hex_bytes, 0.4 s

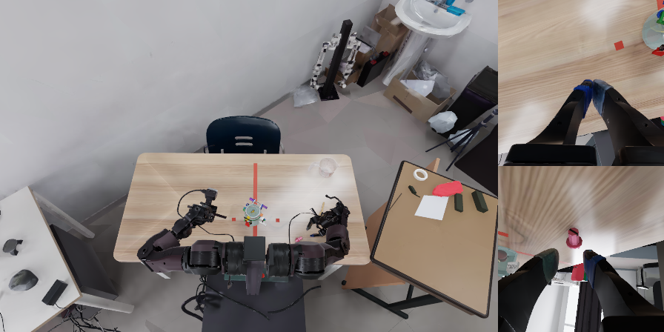R 285 1286 406, -53 82 -19, 49 11 -87, 23. L -160 1152 460, 12 91 41, 96 0 -29, 0. Camera 1337, 0 86 51, 100 0 0

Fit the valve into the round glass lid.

7E07E89157CD80E7F6BA6800800800800800800FFF
